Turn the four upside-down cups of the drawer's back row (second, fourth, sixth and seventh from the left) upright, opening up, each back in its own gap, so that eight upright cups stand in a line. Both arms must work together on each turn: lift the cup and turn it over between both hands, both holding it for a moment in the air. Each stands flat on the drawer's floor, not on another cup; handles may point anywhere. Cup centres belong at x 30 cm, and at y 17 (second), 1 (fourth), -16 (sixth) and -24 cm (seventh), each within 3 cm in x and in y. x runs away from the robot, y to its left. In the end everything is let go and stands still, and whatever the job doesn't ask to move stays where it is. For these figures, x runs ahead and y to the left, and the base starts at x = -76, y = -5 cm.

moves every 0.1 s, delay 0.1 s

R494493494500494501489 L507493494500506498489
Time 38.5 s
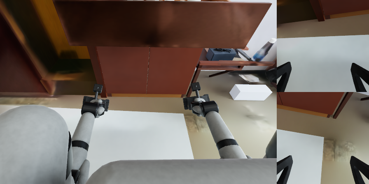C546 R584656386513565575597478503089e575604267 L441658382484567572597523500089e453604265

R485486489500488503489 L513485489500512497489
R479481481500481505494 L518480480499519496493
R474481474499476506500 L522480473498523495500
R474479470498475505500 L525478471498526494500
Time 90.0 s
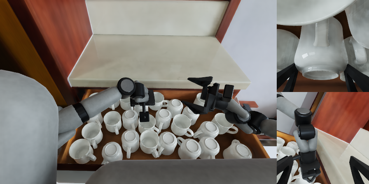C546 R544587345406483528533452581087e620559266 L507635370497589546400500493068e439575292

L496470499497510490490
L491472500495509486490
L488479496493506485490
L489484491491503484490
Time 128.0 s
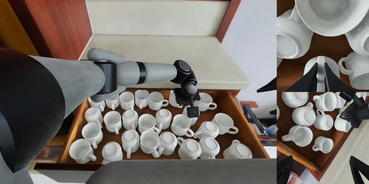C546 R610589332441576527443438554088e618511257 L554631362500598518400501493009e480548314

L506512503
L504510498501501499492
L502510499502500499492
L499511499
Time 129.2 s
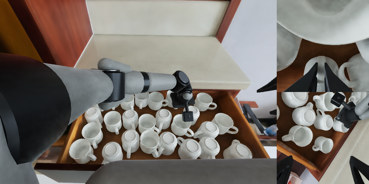C546 R610589332441576527443438554088e618511257 L552641367496596526401499490009e484552313

L501502497
L501502498
L501502498
L501502498
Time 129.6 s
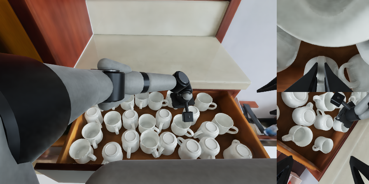C546 R610589332441576527443438554088e618511257 L552641367497596526401499490009e484553313

L500502498
hold
hold
hold
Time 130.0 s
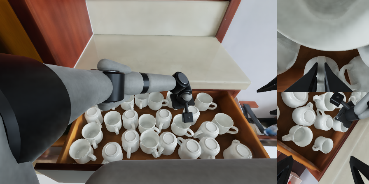C546 R610589332441576527443438554088e618511257 L552642366497597526400500490009e483553313

hold
L500499500499500500516
L501499500499500500516
L501499499500500500513
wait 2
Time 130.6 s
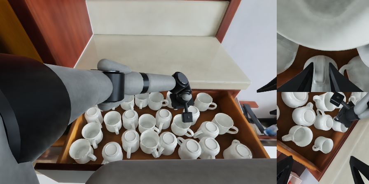C546 R610589332441576527443438554088e618511257 L552642366497597526401500490023e483553313

hold
hold
L499495499
L500489497
L499480495
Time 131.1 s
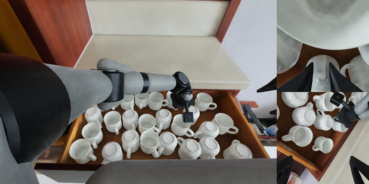C546 R610589332441576527443438554088e618511257 L553640366498597526400501491023e483552313

L496476495
L496471494500499502540
L498468491499499502540
L510479486499501501540
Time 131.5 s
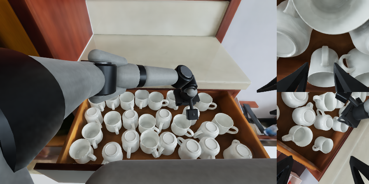C546 R610589332441576527443438554088e618511257 L554630362499597526400501492047e480548314

L519492484498502501527
L522500482497502501515
L522500482497503500505
L516500485498502500500
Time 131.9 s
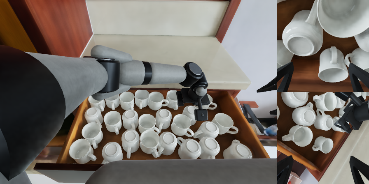C546 R610589332441576527443438554088e618511257 L561626357499597525400501495082e482546314

L511501489498501501500
L509501489
L508501490498501501500
L506501491
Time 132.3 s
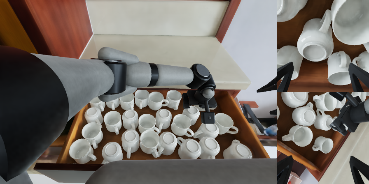C546 R610589332441576527443438554088e618511257 L566625354500597523400501497082e485546314

L505501493499501501500
L505501493
L505501493498501501500
L504501493
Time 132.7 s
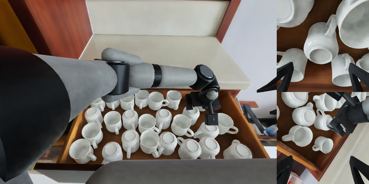C546 R610589332441576527443438554088e618511257 L569625352501597523400502498082e487547314

L501501495
L500501496
L500501497
L499500497
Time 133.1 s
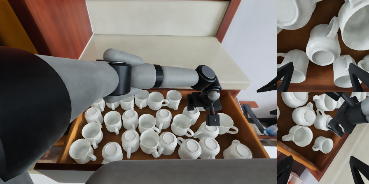C546 R610589332441576527443438554088e618511257 L570626351501598522400501499082e488547314

L499500498
L499501498
L500500498
hold
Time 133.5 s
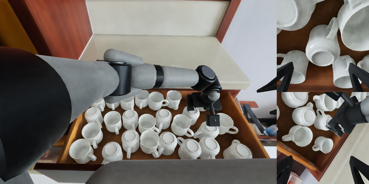C546 R610589332441576527443438554088e618511257 L570626351500598521400501498082e488547314

hold
hold
L500507504502501501500
L500514508504500501500
L500518510506501500500
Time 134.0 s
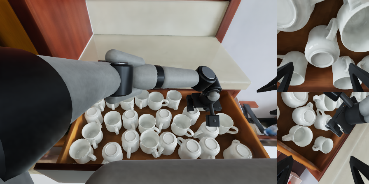C546 R610589332441576527443438554088e618511257 L569628352499598522400499498082e489548313

L503516510506501498500
L503513510506500498500
L504510509505500499500
L504505506503500499500
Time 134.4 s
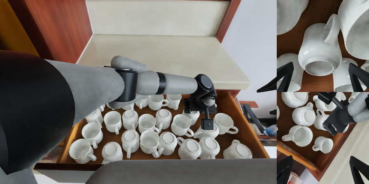C546 R610589332441576527443438554088e618511257 L569635355498596528400498499082e491551312

L504504505503500498500
L503505505503500498500
L502506506503500499500
L502505506504500499500
